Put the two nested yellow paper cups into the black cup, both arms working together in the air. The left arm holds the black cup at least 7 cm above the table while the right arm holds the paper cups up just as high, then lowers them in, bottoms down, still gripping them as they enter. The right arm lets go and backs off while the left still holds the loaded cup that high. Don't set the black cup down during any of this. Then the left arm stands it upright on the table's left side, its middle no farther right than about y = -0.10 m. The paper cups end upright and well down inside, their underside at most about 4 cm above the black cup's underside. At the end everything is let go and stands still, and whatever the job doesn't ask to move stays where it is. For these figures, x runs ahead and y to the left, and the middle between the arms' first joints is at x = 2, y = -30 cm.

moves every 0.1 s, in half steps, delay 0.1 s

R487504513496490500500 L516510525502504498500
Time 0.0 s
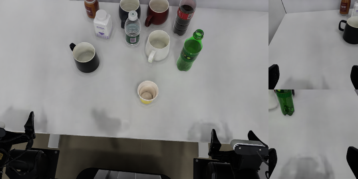C571 R572677279506551586600497495100 L414672292496547588599510499100

R474506526494478502500 L529520548504510494500
R476506526494480502500 L529518548504510494500
R470504530494478502500 L534518556505512492500
R464506535492474503500 L537520564507514489500
R461506537492472503500 L539522565507514489500
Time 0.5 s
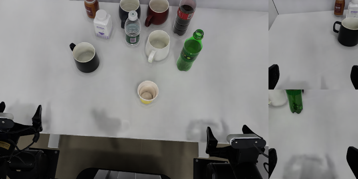C571 R567678283494556583600498508100 L420677301503546589599507492100

R455508539492470503500 L539522567507514487500
R451508540492472503500 L541522571509516487500
R451508538492474503500 L537520568509512487500
R445508540492472501500 L539520567509512487500
R437510543492470499500 L543522569509512487500
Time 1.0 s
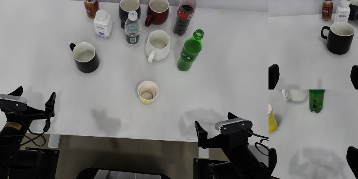C571 R559680290479561577597500526100 L427682313515543589599501483100

R439508540494470498500 L541520563509510489500
R433508539494472498500 L544518561509504491500
R427506541494474496500 L548518559508500493500
R429502543496476496500 L548518557506498496500
R425500545500478496500 L548518553504488500500
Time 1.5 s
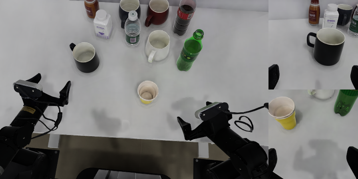C571 R544684298463568563588502548100 L439688326526538589596495474100

R425502543500478496500 L545518547502482502500
R427502539500480496500 L543510543504480504500
R446498532502484496500 L530500534504484504500
R456496525502488498500 L530498528504484504500
R460496523502490498500 L530498522504486504500
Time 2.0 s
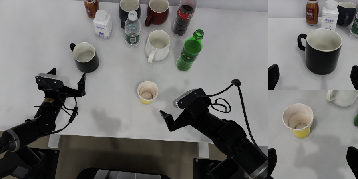C571 R532686303458571557582501558100 L447693333518540590598497482100

R461498521502490498500 L527498518504486504500
R467496518504490498500 L521498515502488502500
R473496516504492498500 L517498513502490502500
R475496516504494498500 L515498511502492502500
R477496516504494498500 L515498511502494502500
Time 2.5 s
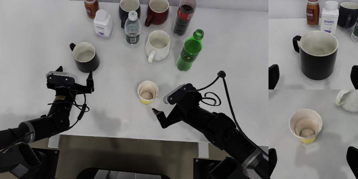C571 R526687306457573553578501562100 L452694336511539591599499489100

R479494516504494500500 L517498511502494502500
R479494514502494500500 L517498509502494502500
R481494511 L513498507502494502500
R485494509 L506496506
R488494507 L502496506
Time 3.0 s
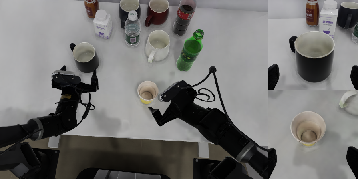C571 R524688308457574552576499565100 L455694337508539592600500491100

R490494505 L502496504
R490492505 L502496504
R494494504 L502494504
R496496504 L502494504
R496496504 L502496504
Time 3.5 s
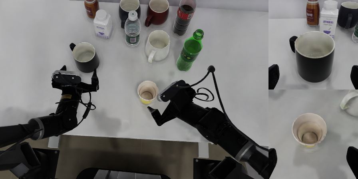C571 R523687308456574552576499565100 L455694337507539592600501492100

R496496504 L502494504
R496496504 L502496504
R496496504 L502496504
R496496504 L502494504
R496496504 L502494504
R498498502 L502494504
R498498502 L502494504
L502494504
L502496504
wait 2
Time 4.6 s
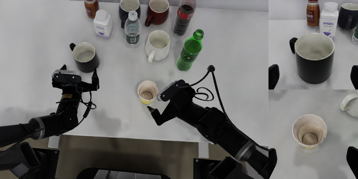C571 R523687308456573552576499565100 L455694338507539592600501492100

hold
hold
R485520517 L502516524504500500500
R470540532 L504532550506500500500
R463550539 L506538562508500497500
R472540528 L506524550508500495500
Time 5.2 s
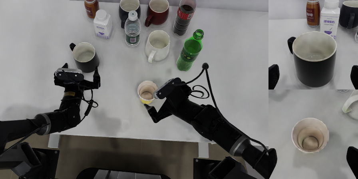C571 R519690311456573552576500565100 L456698342506538592600503492100

R478534524 L505520542508500495500
R481532519 L503518538506500496500
R483532517 L501516536506500496500
R485526515 L500512532
R487520513 L500510526
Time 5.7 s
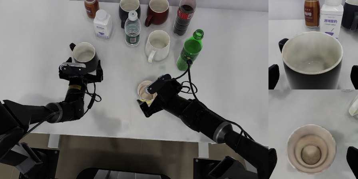C571 R514698317456573552576500565100 L457704350507535593600502492100

R489516509 L500508522
R491512509 L499506520504500498500
R491508509 L499506518
R489508511 L497506518
R491508509 L497506518
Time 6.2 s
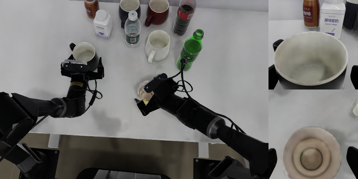C571 R513702319456574552576500565100 L457706354507534594600502492100

R492504507 L497502512
R496500502 L497498508
L496496504
L496496504
L496498504
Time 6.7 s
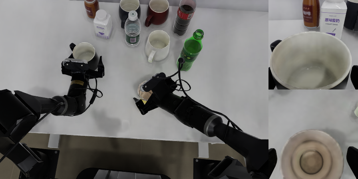C571 R512703320456573552576500565100 L458707355507534594600502492100

L496498502
L496498502
L496496502
L496498502
L496498502
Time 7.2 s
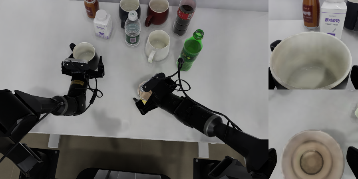C571 R512702320456573552576499565100 L458707355507534594600502492100

L496498502
L496496502
L496498502
R500500500500500500492 L496498502502500498492
R500500500500500500492 L496498502502500498492
R500500500500500500485 L496498502502500500485
R500500500500500500485 L498500500500500500485
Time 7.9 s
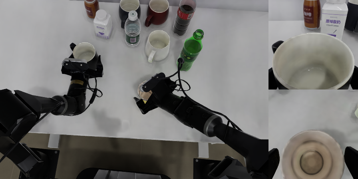C571 R512702320456573552576499565090 L457706356507533594600501492091

R500500500500500500485 L500500500500500500485
R500500500500500500485 L500500500500500500492
R500500500500500500485 L498500500500500500492
R500500500500500500485 L498500500500500500492
R500500500500500500485
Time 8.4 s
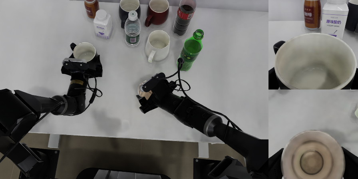C571 R512702320456573552576499565070 L457706356507533594600501493089

R500500500500500500492
R500500500500500500492
R500476500500496500492 L496484500
R500450500500494500490 L498468500
R502428498500490500490 L498470500
